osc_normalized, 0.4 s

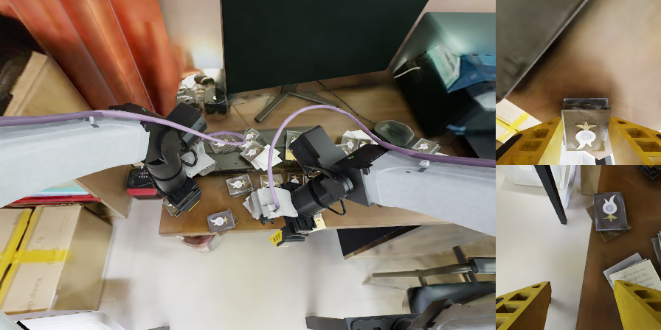R 220 -71 48, -13 59 -79, 98 19 -2, 58. L 299 127 25, 1 0 -100, -68 -73 -1, 41. Camera 68 3 545, 51 -6 -86, -5 -100 4

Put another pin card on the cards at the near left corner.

[0.000, 0.000, 0.000, 0.000, 0.000, 0.000, -0.21, 0.006, 0.000, 0.001, 0.002, 0.004, 0.000, 0.27]
